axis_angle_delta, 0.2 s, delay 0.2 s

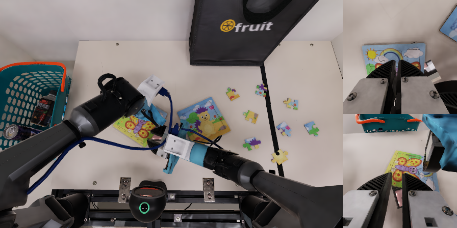R 217 39 50, 33 83 -45, 94 -32 9, 18. L 307 65 41, 18 -3 -98, -54 -84 -7, 4. Camera 143 -26 585, 28 1 -96, 1 -100 -1

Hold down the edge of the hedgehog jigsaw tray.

right position: 4.5 -8.8 0.1; rotation: -0.67 0.17 -0.72 27.1; gripper: 9.0
left position: 4.2 2.3 0.9; rotation: -0.20 -0.90 -0.38 25.7; gripper: 0.3
